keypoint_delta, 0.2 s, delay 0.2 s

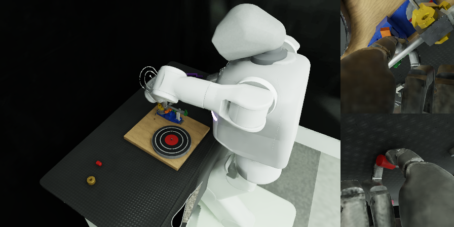R 241 1074 1228, -18 98 -8, 68 6 -73, 14, tips -39 -86 193, -37 -105 192, -21 -77 97, -3 -80 91, 17 -87 79. L 2 987 1027, -18 97 15, 52 -4 85, 10, tips -40 91 190, -39 107 190, -20 80 101, 0 82 92, 19 85 84. Camera 1086, 1 71 70, 100 -1 0

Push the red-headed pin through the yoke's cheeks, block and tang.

R500469500508501490490500510 L500500500495501491505500508t500500500i500500500
